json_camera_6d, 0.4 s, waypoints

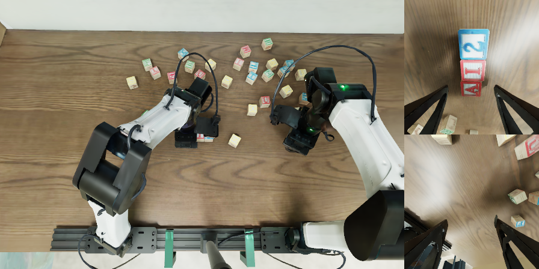R 270 9 704, -1 34 94, 49 -82 30, 79. L -47 -2 801, -1 30 96, -2 96 -30, 80. Camera 787, 2 -32 -95
{"right": {"position": [0.270, 0.009, 0.704], "rotation": [-0.870, -0.468, 0.154, 0.493, -0.817, 0.301], "gripper": 0.079}, "left": {"position": [-0.047, -0.002, 0.801], "rotation": [1.000, 0.018, 0.002, -0.017, 0.955, -0.295], "gripper": 0.080}}

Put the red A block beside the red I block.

{"right": {"position": [0.270, 0.009, 0.705], "rotation": [-0.874, -0.462, 0.154, 0.487, -0.821, 0.299], "gripper": 0.080}, "left": {"position": [-0.088, -0.028, 0.733], "rotation": [1.000, 0.022, 0.017, -0.015, 0.950, -0.312], "gripper": 0.080}}
